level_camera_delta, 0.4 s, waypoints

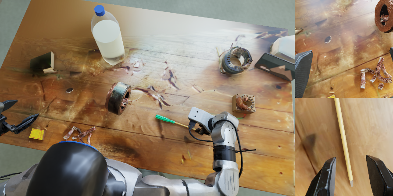R 204 760 118, -27 96 7, 48 7 88, 32. L -371 558 141, 44 59 68, 85 -2 -53, 82. Camera 797, 0 95 30, 100 0 0

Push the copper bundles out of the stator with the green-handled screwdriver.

R513490488511482507499
